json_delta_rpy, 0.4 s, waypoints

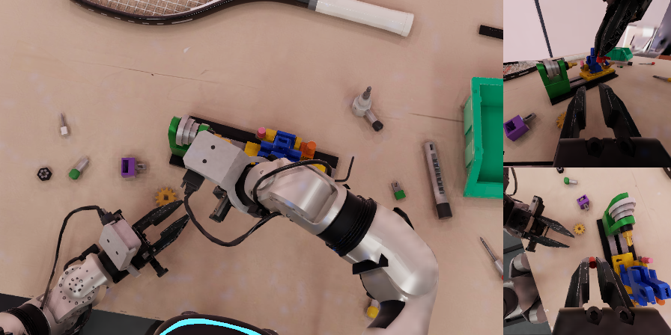R 276 66 112, 11 49 -87, 96 -28 -3, 10. L 239 118 72, 78 -63 5, -63 -78 2, 18. Camera 81 -19 936, 27 6 -96, 22 -98 0

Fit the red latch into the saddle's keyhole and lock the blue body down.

{"right": {"position": {"x": 32.4, "y": 9.0, "z": -24.1}, "rotation": {"roll": -10.8, "pitch": 0.7, "yaw": -1.2}, "grip": 0.00}, "left": {"position": {"x": -3.1, "y": -2.8, "z": -2.9}, "rotation": {"roll": 0.4, "pitch": 0.5, "yaw": -1.2}}}
